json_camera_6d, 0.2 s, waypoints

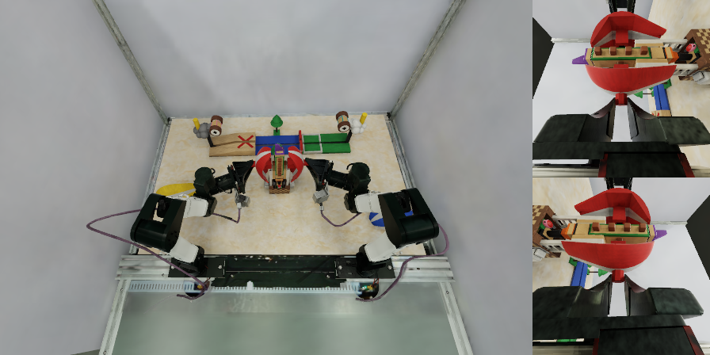R 154 -53 916, -94 -27 19, -3 -49 -87, 22. L -55 -47 921, 93 -33 15, 4 49 87, 22. Camera 972, -4 -49 -87
{"right": {"position": [0.154, -0.053, 0.916], "rotation": [-0.329, 0.828, -0.454, -0.031, -0.490, -0.871], "gripper": 0.022}, "left": {"position": [-0.055, -0.047, 0.921], "rotation": [0.359, 0.806, -0.471, 0.036, 0.493, 0.869], "gripper": 0.022}}

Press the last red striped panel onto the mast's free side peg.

{"right": {"position": [0.154, -0.053, 0.915], "rotation": [-0.338, 0.829, -0.446, -0.031, -0.483, -0.875], "gripper": 0.000}, "left": {"position": [-0.056, -0.048, 0.921], "rotation": [0.354, 0.811, -0.466, 0.039, 0.485, 0.874], "gripper": 0.000}}
